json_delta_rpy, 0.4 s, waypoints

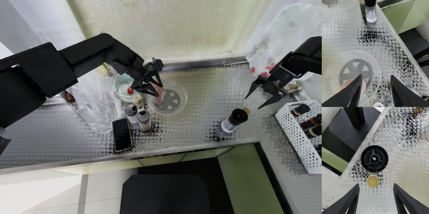R 506 -331 170, -30 40 -87, 78 62 1, 54. L 544 37 196, -22 -67 -71, -95 31 0, 45. Base. Camera 218 25 639, 49 0 -87, 0 -100 0

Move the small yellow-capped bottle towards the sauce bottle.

{"right": {"position": {"x": 0.0, "y": -2.7, "z": -11.3}, "rotation": {"roll": -0.4, "pitch": -0.1, "yaw": 0.9}, "grip": 0.55}, "left": {"position": {"x": -2.6, "y": -3.4, "z": 0.3}, "rotation": {"roll": -0.5, "pitch": 0.3, "yaw": -0.3}}}
